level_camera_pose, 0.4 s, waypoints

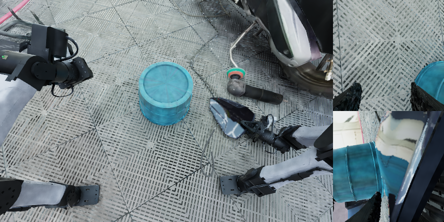R 398 700 236, -72 28 63, 18 96 -22, 18. L -279 483 340, 0 84 54, 90 -23 37, 50. Camera 744, 4 92 39, 100 -4 0
R599675309428528563518596478018 L430621335500584554590477537050

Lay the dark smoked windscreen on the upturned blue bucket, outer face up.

R600675310428526565518597481000 L430621335500585553590476538052
